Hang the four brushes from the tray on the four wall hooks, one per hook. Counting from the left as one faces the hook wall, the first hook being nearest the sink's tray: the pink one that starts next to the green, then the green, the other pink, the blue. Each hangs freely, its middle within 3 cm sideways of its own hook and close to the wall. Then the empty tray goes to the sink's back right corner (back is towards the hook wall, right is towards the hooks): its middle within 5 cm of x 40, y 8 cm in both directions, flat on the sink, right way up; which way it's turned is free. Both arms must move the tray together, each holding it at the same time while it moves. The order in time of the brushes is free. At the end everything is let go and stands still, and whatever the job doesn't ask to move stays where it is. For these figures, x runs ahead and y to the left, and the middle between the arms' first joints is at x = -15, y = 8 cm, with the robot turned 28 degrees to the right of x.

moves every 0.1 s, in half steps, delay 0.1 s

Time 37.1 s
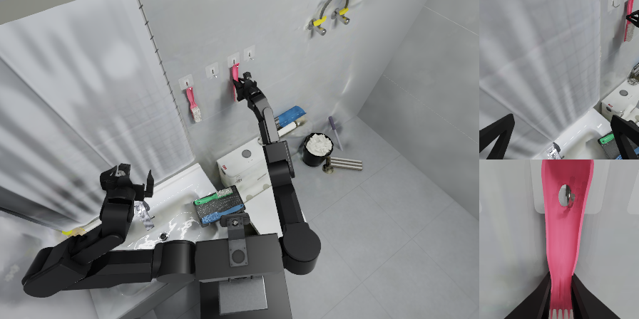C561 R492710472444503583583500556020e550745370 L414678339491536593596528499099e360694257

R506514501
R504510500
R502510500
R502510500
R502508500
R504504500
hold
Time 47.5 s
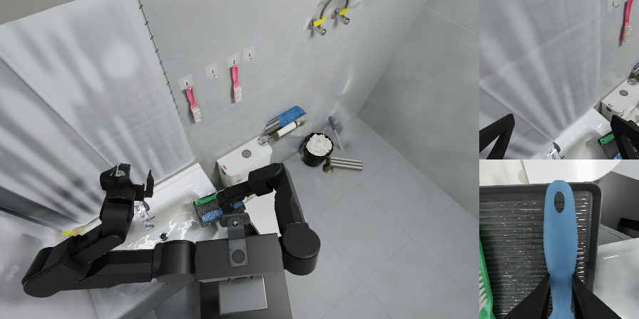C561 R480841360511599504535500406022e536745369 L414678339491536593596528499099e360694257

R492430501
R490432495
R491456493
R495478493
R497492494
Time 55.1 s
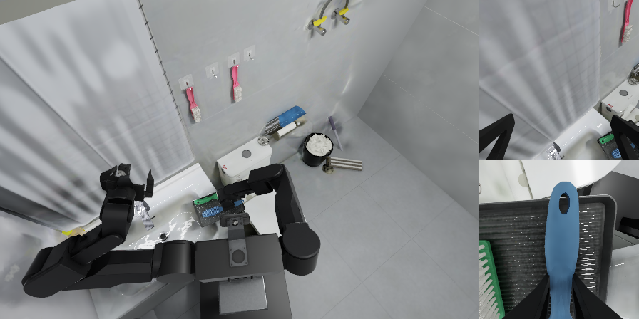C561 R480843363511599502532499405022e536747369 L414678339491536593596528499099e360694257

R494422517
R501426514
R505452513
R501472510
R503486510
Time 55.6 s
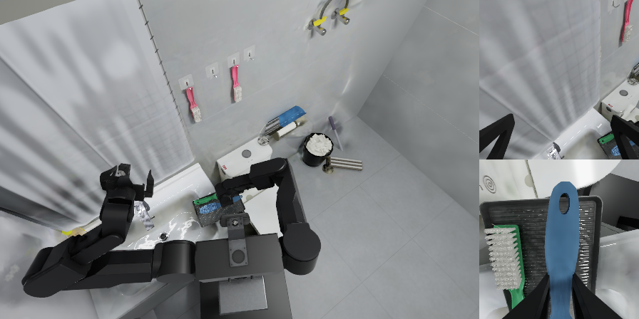C561 R479831364510599503534499406022e538739371 L414678339491536593596528499099e360694257

R503488510
R505488511
R505488511
R503488508
R501492506
R500496502
hold
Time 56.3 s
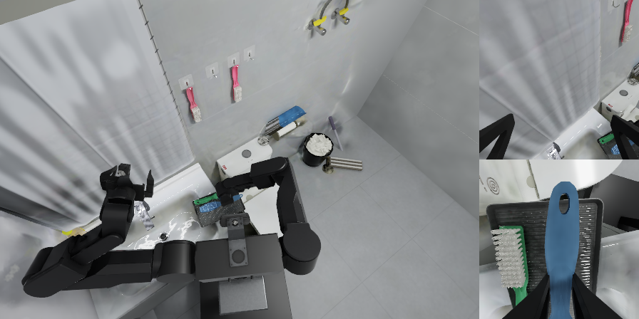C561 R479830365510599503533500406022e540738372 L414678339491536593596528499099e360694257

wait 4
R503488506502510504490
R507478513503520508490
R514460522506534517490
R515446528508546523490
R521430528505554529490
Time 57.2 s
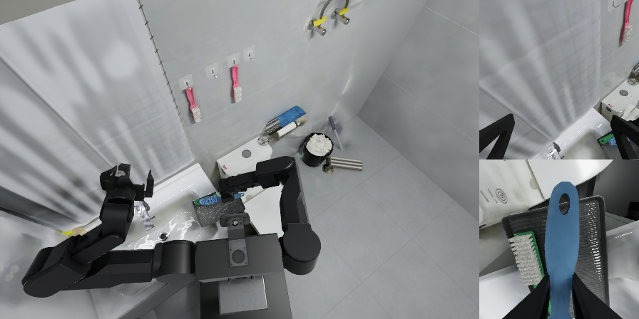C561 R481823371501600507508507401022e550736372 L414678339491536593596528499099e360694257

R521422532505560533490e591480493
R521418532500562538490e590482489
R519418532500560538490
R519420534496562538490
R517424530490560541490
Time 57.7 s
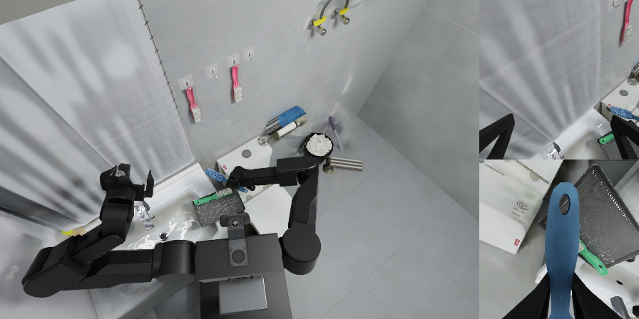C561 R487801383476596516449501414022e572734369 L414678339491536593596528499099e360694257

R517430526485560543490
R523434527481560542490
R521430532479556544490e555524470
R518428536475554544490e547524471
R525426547474556541490
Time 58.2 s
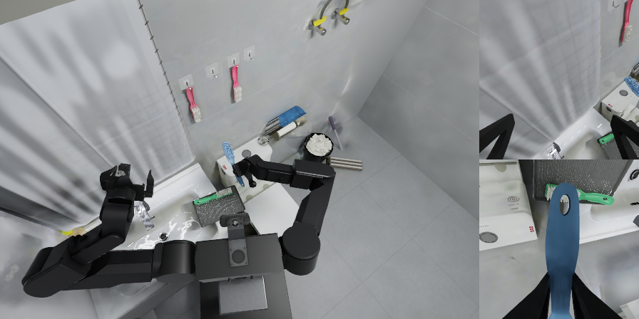C561 R492782392451585520419463455022e587740362 L414678339491536593596528499099e360694257

R525426549469556545490
R530432555469558543490
R534430564470560541490
R531428568468560541490e485544492
R523426565468558541490e462546502
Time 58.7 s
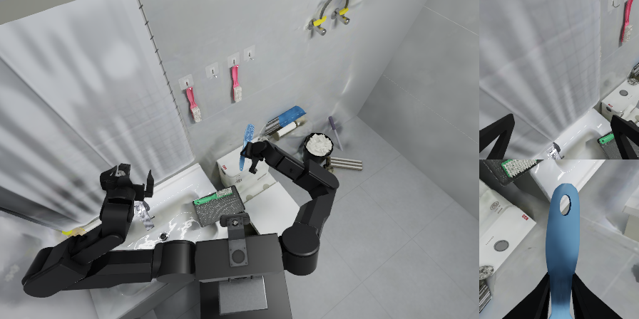C561 R501761405435569530430429512022e590749357 L414678339491536593596528499099e360694257

R525426573468560539490
R526426575466562541490
R523432573463558542490
R545430589464562536490
R555418604463566542490
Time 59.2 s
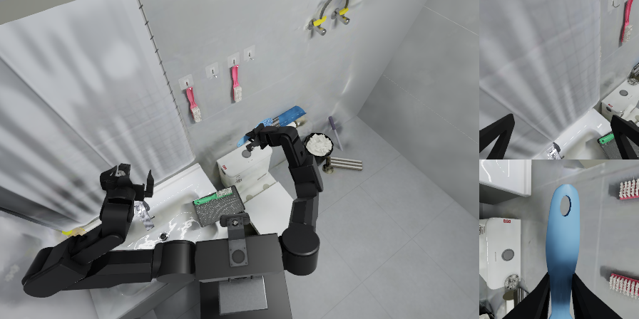C561 R510741421435559548472423557022e581754360 L414678339491536593596528499099e360694257

R548422602461564550490
R537438592459556548490e515452514
R541442585463552544490e515452514
R552440584468552539490
R548432581469550551490
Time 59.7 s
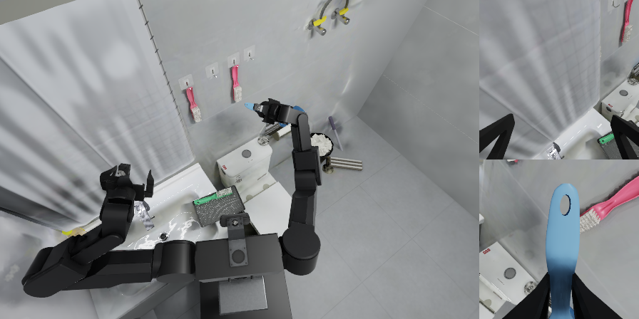C561 R519721441440548564533443575022e579746364 L414678339491536593596528499099e360694257

R536432578472544551490
R519434572476536552490
R511450566479530544490
R510466559482526538490e474464517
R492488555485518529490e476468514
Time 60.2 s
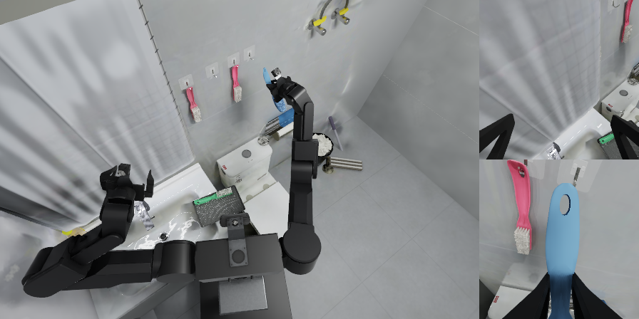C561 R531701460448535578579485559022e572738368 L414678339491536593596528499099e360694257

R479504550488512519490
R459518544489506513490
R454528537491502507490
R456534534492502503490
R457536530494502499490
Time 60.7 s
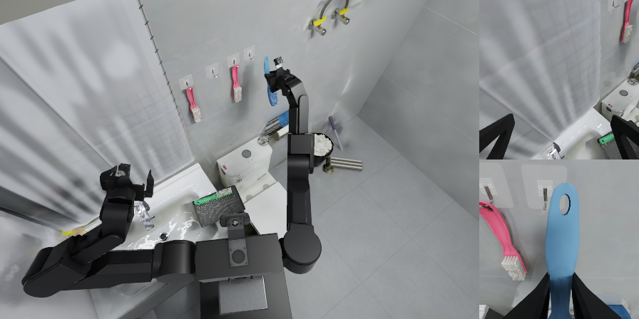C561 R528701470450532580584498554022e568732371 L414678339491536593596528499099e360694257

R459532522
R464526514494498497490
R477518510
R483512506
R484512502
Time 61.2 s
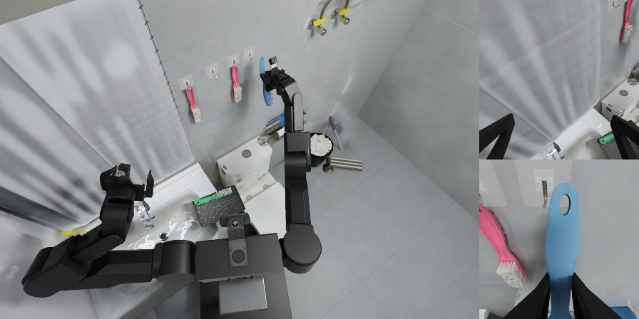C561 R524704473450533580585499553022e565730371 L414678339491536593596528499099e360694257

R484512502
R484512502
R484512502
R486510501
R492506499
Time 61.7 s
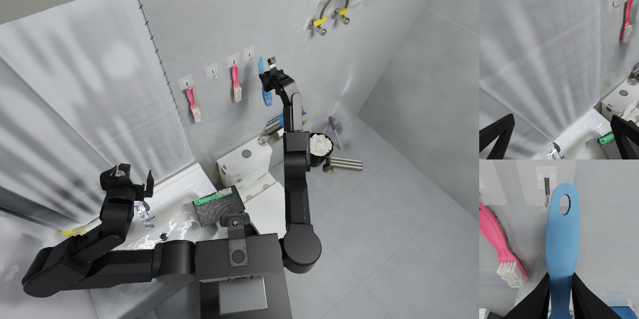C561 R522705473450534579584499554022e564730372 L414678339491536593596528499099e360694257

hold
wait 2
R494504503
R487508507
R483510508
R481506508
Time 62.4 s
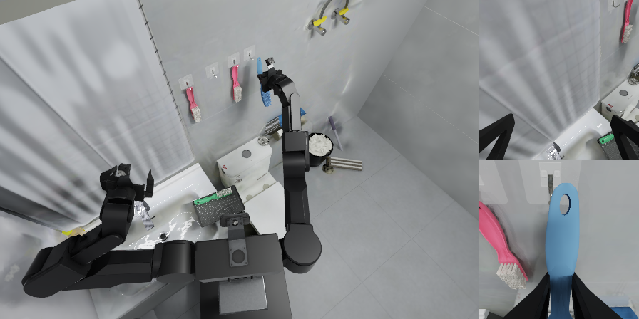C561 R521706474450535579584498554022e563730372 L414678339491536593596528499099e360694257

R483502508
R485500508
R485502508
R487504507
R492500503
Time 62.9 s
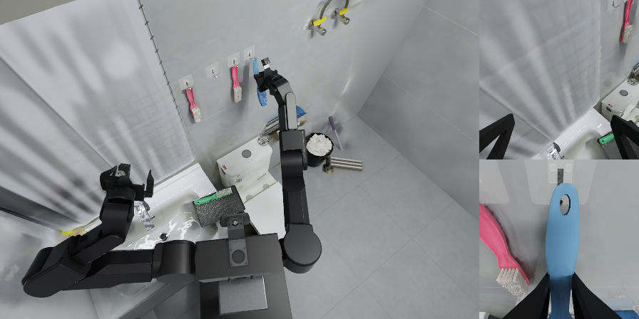C561 R516708476450535579584499554022e561729372 L414678339491536593596528499099e360694257

R498496502
R502494502
R502494500
R502494500
R502496500
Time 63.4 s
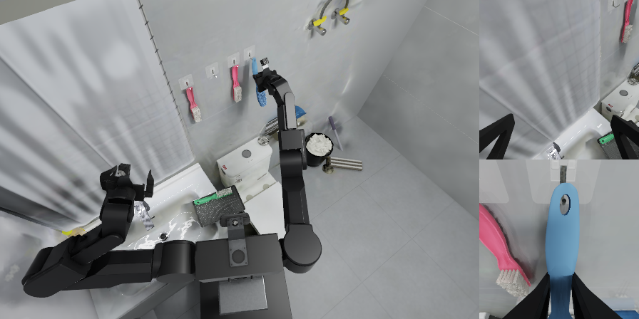C561 R516708476450535579584499554022e561728373 L414678339491536593596528499099e360694257

R502494500
hold
hold
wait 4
R498504504
R495506506
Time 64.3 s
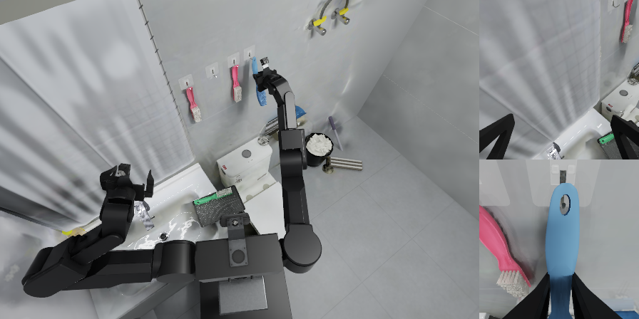C561 R516707476450534579584499554022e560728373 L414678339491536593596528499099e360694257

R493508507
R491504507
R489506509
R487508509
R489510507
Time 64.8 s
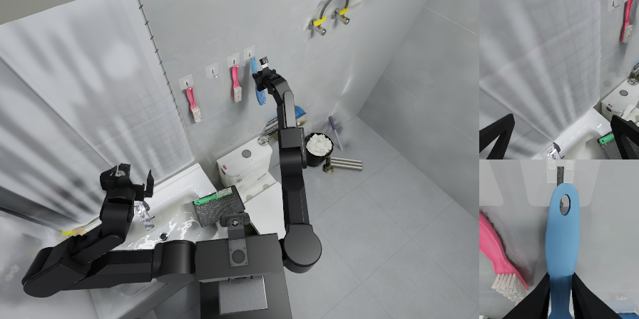C561 R515709478450534580584499554022e560726373 L414678339491536593596528499099e360694257

R489510507
R489508509504498502490
R487506511508498505490
R486510515513500509490
R484514516517500512490
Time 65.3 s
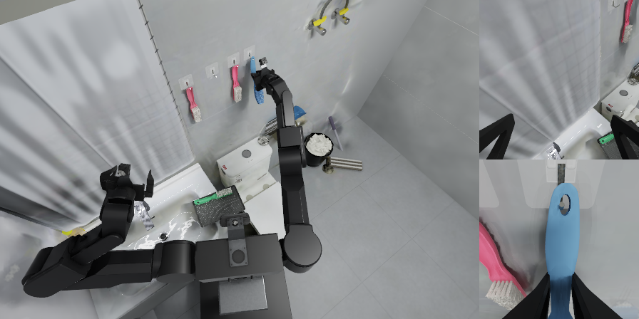C561 R513708481448526582584498554022e559725373 L414678339491536593596528499099e360694257

R484522514515500512490
R483524512513498511490
R485522508507498507490
R489522507504500504490
R494518503
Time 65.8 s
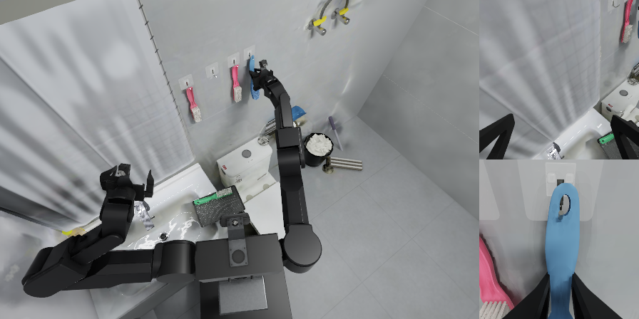C561 R512708484447511584585498553022e558726373 L414678339491536593596528499099e360694257

R492520499
R492520499
R492520499
R492520499
R494516499
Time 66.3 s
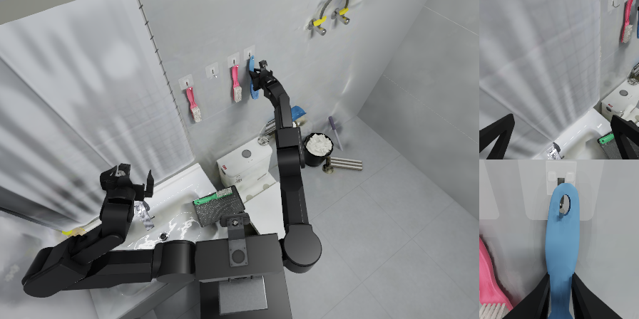C561 R511709484447511584584499554022e558726373 L414678339491536593596528499099e360694257

R496508500
hold
hold
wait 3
R500500500500500500516
R500500500500500500516
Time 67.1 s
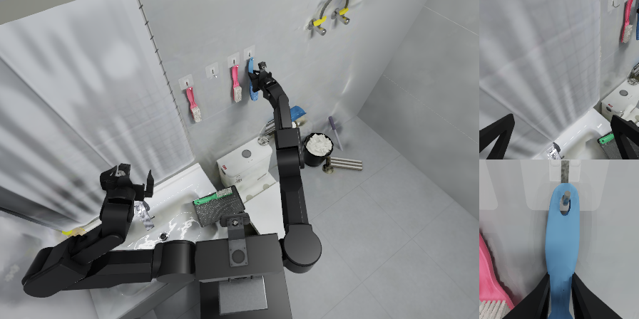C561 R511711484447512584584499554024e558727373 L414678339491536593596528499099e360694257

R500500500500500500513
hold
hold
hold
hold
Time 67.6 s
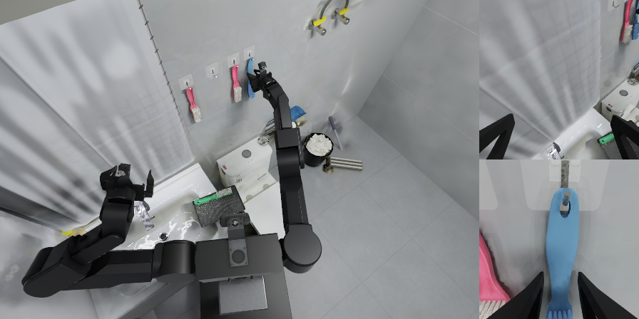C561 R511711484447512584584499554037e558729373 L414678339491536593596528499099e360694257

R509500487
R519500474
R540496448
R558492428
R573492401506498499500
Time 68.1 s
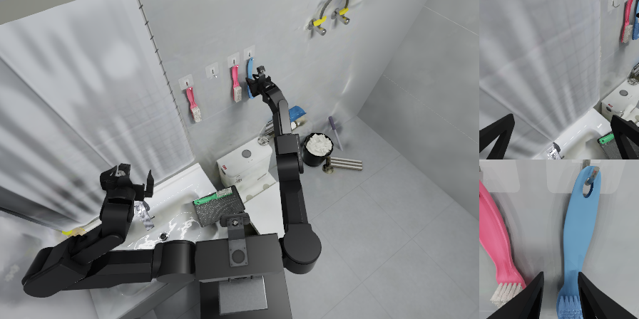C561 R512714475445516582583500556037e560740370 L414678339491536593596528499099e360694257

R565498382505494492500
R521520380504486484500
R482540385500478478500e545562456
R461558393497474476500e540546462
R460572399495474469500
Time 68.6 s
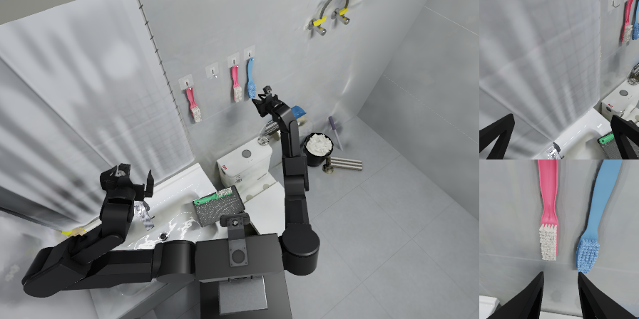C561 R513724449437528573574492567037e569761360 L414678339491536593596528499099e360694257

R456574401493472473500
R452576400493470475500
R454574399492468477500
R456576401492468477500e537516474
R456580403494468477500e543508476
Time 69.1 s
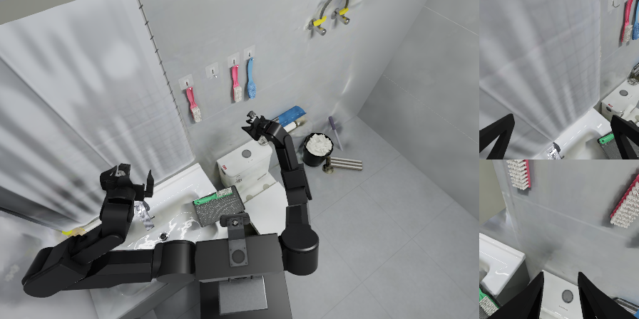C561 R499744424427547550550486586037e573770353 L414678339491536593596528499099e360694257

R460584405495466475500
R453590409492464479500
R449594412490464481500
R446598418490464481500e512496497
R446600422490464481500e509488507
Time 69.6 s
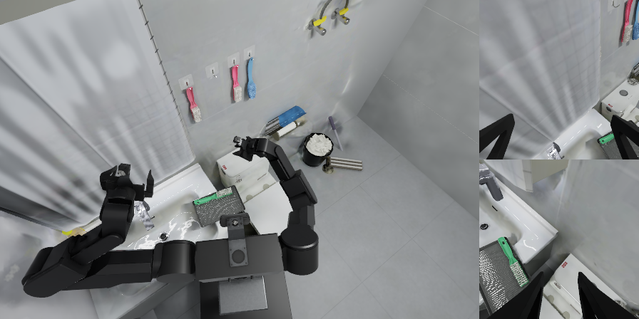C561 R486766402425562524519485597037e575772350 L414678339491536593596528499099e360694257

R451608431490462479509
R455606447488466483509
R450612457486468484510
R439614451485466486505e446498520
R446608458487470487506e446496520
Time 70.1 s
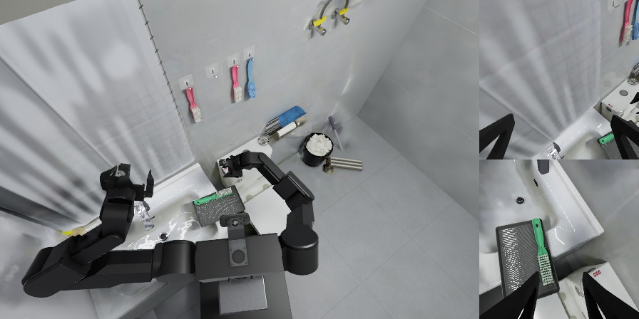C561 R471792385431572494483492598049e569772352 L414678339491536593596528499099e360694257

R461604468490474485500
R469582487493482493505
R477576494494486495500
R492578501494494495500
R498582502494500495500
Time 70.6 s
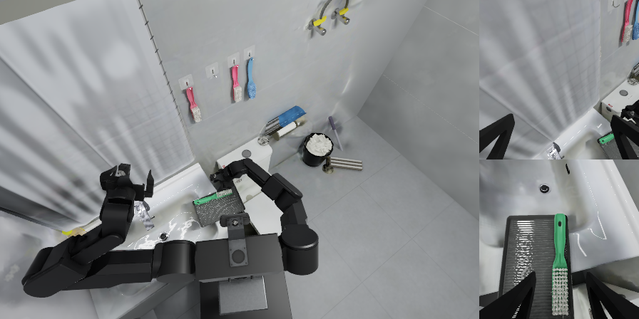C561 R464814379439576479465497593055e558774354 L414678339491536593596528499099e360694257

R502578500494502497500
R504580496494502497500
R506566499494502497500e490500501
R504552498e491496505
R506538501
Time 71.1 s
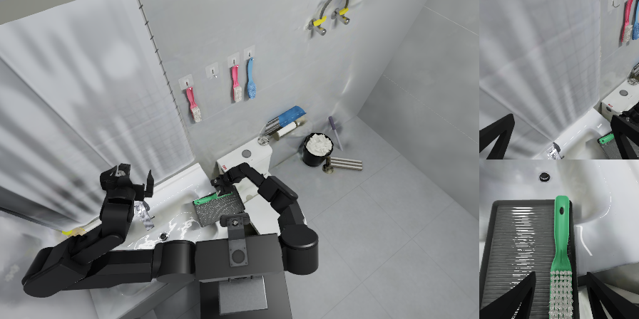C561 R464830378440576477463499593055e554776353 L414678339491536593596528499099e360694257

R504522504
R502510504
R502504504
R502500504
R502500504
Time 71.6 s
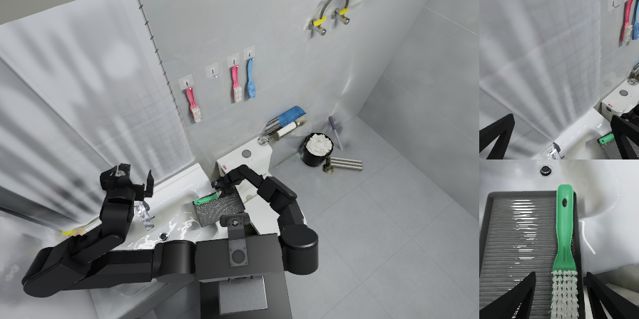C561 R464833378440577477464501593055e552776353 L414678339491536593596528499099e360694257

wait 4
R501506506
R503514510
R505520511
R503518510
R501518508
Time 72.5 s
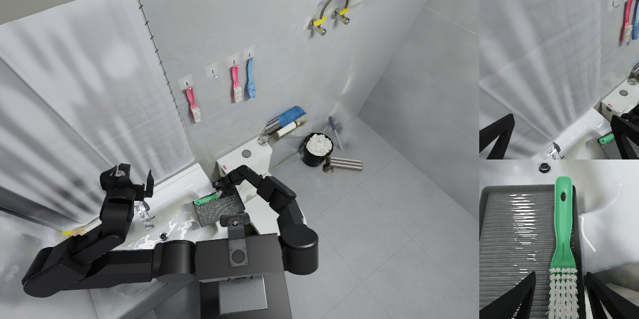C561 R464837379440576476464501593055e551775354 L414678339491536593596528499099e360694257

R499520506
R500516504
R502512504
R500506504502500500461
R501502506502500500461
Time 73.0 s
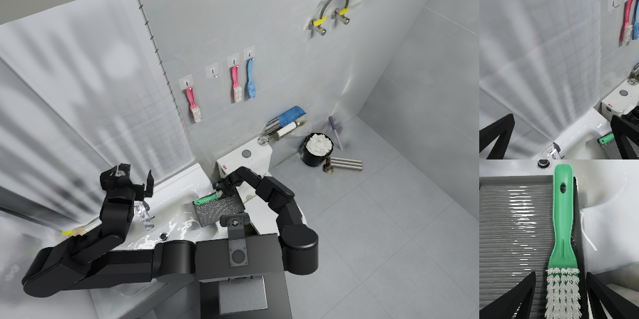C561 R464841379440576477464501593042e550775354 L414678339491536593596528499099e360694257

R500496504502500500474
R500496504500500498487
R500494504500500500487
R500496504500500500487
R501488506
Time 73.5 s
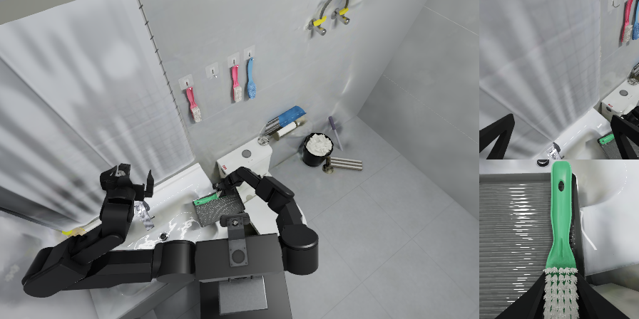C561 R464841379440577477464500593029e549775354 L414678339491536593596528499099e360694257

R503478510
R503466512
R503458512
R499442506
R504432504
